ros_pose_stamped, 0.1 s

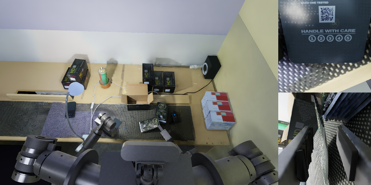R 383 -141 77, 85 45 -28, -7 -42 -90, 23. L 352 272 17, 0 0 -100, -52 -85 0, 83. Camera -147 34 1313, 57 0 -82, 2 -100 2
right_pose: {position: {x: 0.3833, y: -0.1409, z: 0.0767}, orientation: {x: -0.746, y: 0.289, z: -0.393, w: 0.454}}
right_gripper: {position: 0.0231}
left_pose: {position: {x: 0.3525, y: 0.2721, z: 0.0169}, orientation: {x: 0.962, y: -0.272, z: -0.001, w: 0.002}}
left_gripper: {position: 0.0834}

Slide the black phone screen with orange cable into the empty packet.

right_pose: {position: {x: 0.3959, y: -0.1346, z: 0.0717}, orientation: {x: -0.745, y: 0.288, z: -0.393, w: 0.455}}
right_gripper: {position: 0.0207}
left_pose: {position: {x: 0.3516, y: 0.2725, z: 0.0153}, orientation: {x: 0.963, y: -0.271, z: -0.001, w: 0.001}}
left_gripper: {position: 0.0816}
